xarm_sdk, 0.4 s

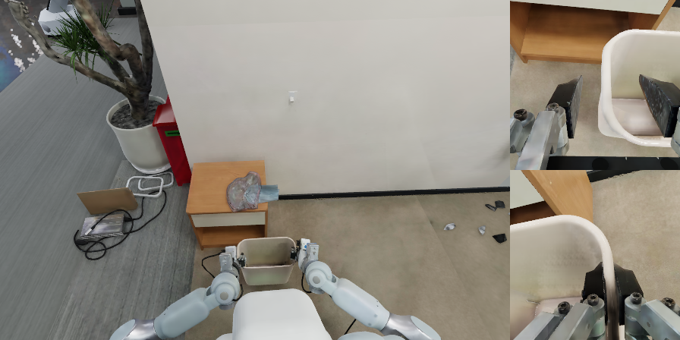R 497 -172 347, 71 13 -69, -4 -98 -22, 7. L 454 93 422, 71 -10 -70, -2 -99 12, 49. Camera -59 35 1538, 67 -4 -74, -9 -100 -2
right.set_servo_cartesian([496.9, -172.0, 347.4, -162.5, -43.3, -14.5])
right.set_gripper_position(61)
left.set_servo_cartesian([454.2, 92.7, 421.8, 170.3, -44.7, 5.6])
left.set_gripper_position(408)

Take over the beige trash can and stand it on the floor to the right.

right.set_servo_cartesian([497.1, -171.7, 347.7, -162.5, -43.3, -14.5])
right.set_gripper_position(0)
left.set_servo_cartesian([451.8, 91.6, 422.7, 170.7, -44.5, 5.0])
